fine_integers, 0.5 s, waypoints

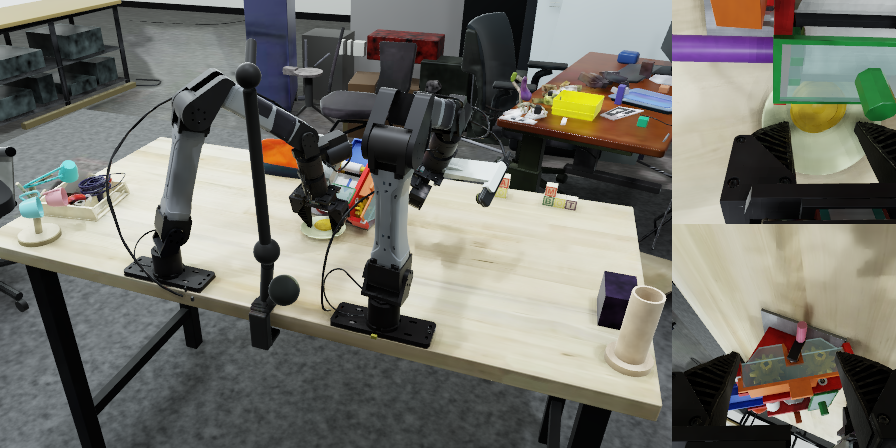R 374 -230 132, 46 29 -84, -89 16 -43, 93. L 309 4 21, 27 -6 -96, -17 -98 1, 65. Camera -879 -484 740, 81 31 -49, 36 -93 0
37392,-22991,13197,-17374,19052,-1330,9301,30889,362,2094,30627,-2651,4261,6507

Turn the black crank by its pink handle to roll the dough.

37388,-22993,13209,-17384,19035,-1354,9340,29715,802,5521,30111,-2992,4762,6634
